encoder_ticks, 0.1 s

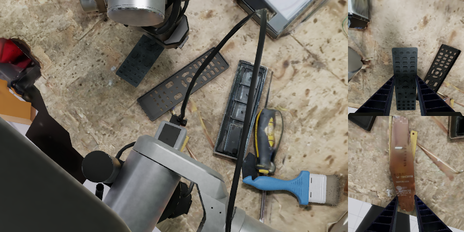R joints -52 -29 82 -119 -39 90 -7, 172 -39 13, 10 3 -99, 30 -95 0, 33. L joints -49 35 -45 -94 47 94 31, 377 125 57, 12 1 -99, 7 -100 0, 41. Camera 168 -79 867, 14 11 -98, 62 -78 0
1462,1717,2977,694,1599,3074,1967,33,1496,2442,1538,973,2580,3115,2401,41

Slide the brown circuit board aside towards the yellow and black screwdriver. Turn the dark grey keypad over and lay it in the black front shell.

1461,1716,2977,694,1598,3074,1968,66,1515,2466,1567,951,2612,3094,2420,36
